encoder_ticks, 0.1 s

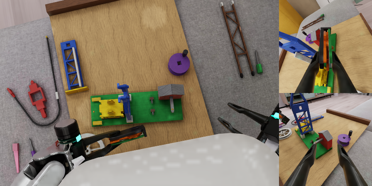R joints -42 -81 99 -21 57 -10 -41, 207 -183 152, 71 66 -25, 68 -73 0, 33. L joints -16 52 -42 -20 1 -30 -8, 204 60 145, 25 -89 -39, -88 -3 -48, 17. Camera 163 17 781, 19 -4 -98, -20 -98 0
1575,1123,3171,1809,2692,1937,1579,33,1865,2642,1568,1817,2054,1704,1962,17

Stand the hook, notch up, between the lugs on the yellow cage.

1574,1123,3171,1809,2692,1938,1580,32,1778,2673,1495,1849,2124,1723,1869,0
